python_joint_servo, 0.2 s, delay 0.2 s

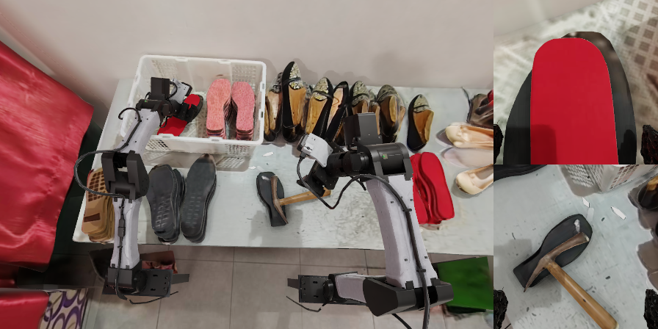R joints 9 89 98 -80 -24 -50, 306 -189 261, 23 46 -86, 89 -46 -1, 94. L joints -3 151 133 -34 14 16, 645 232 34, 58 -27 -77, -42 -91 1, 92. Camera 39 -24 916, 38 0 -92, 4 -100 1
right.servo_j([0.157, 1.547, 1.718, -1.401, -0.426, -0.871])
right.gripper.move(0.094)
left.servo_j([-0.058, 2.635, 2.322, -0.597, 0.239, 0.279])
left.gripper.move(0.092)

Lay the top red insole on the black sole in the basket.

left.servo_j([-0.038, 2.411, 2.261, -0.716, 0.266, 0.284])
left.gripper.move(0.094)
